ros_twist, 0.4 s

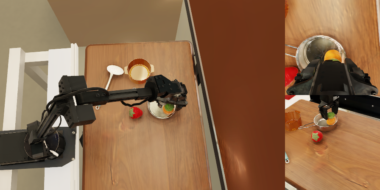R 384 87 46, 0 1 -100, 96 -29 0, 47. Camera 277 -122 829, 3 30 -95, 100 -10 0

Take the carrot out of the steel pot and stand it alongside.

twist: {linear: {x: -0.003, y: -0.002, z: 0.005}, angular: {x: -0.01, y: 0.00, z: 0.00}}
gripper: {position: 0.000}
